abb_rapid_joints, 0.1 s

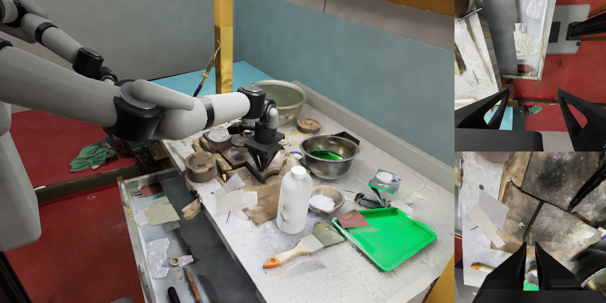R joints -61 15 -53 -48 -26 -3 -78, 588 -137 277, -1 0 -100, 92 40 -1, 15. L joints -55 72 -75 -141 -7 58 -57, 303 173 289, 0 -1 -100, -100 2 0, 89. Camera 149 -741 839, 39 72 -57, 88 -48 0
T_ROB_R: MoveAbsJ [-61.2,14.7,-52.9,-47.9,-26.0,-3.2,-77.8], vmax, fine, tool0;
T_ROB_R: g_MoveTo 14.8;
T_ROB_L: MoveAbsJ [-54.5,72.1,-75.4,-141.4,-6.7,57.6,-56.9], vmax, fine, tool0;
T_ROB_L: g_MoveTo 89.0;

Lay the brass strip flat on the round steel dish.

T_ROB_R: MoveAbsJ [-60.5,13.8,-52.2,-46.8,-26.9,-3.4,-77.4], vmax, fine, tool0;
T_ROB_R: g_MoveTo 14.5;
T_ROB_L: g_MoveTo 89.6;
